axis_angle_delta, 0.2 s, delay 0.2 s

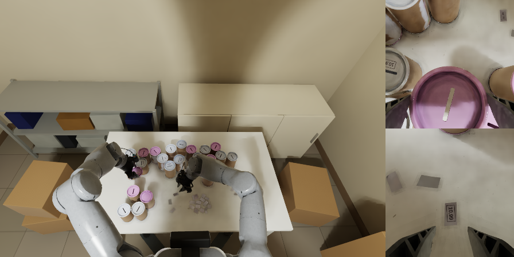R 438 49 65, -15 44 -89, 95 33 0, 29. L 491 294 177, 13 -32 -94, -93 -37 0, 70. Camera -50 16 1208, 64 -4 -77, -2 -100 3

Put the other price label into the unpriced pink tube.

right position: -0.4 1.3 -4.2; rotation: 0.09 0.03 1.00 3.0; gripper: 3.0
left position: 0.0 0.0 0.0; rotation: 0.37 -0.06 -0.93 0.1; gripper: 5.5
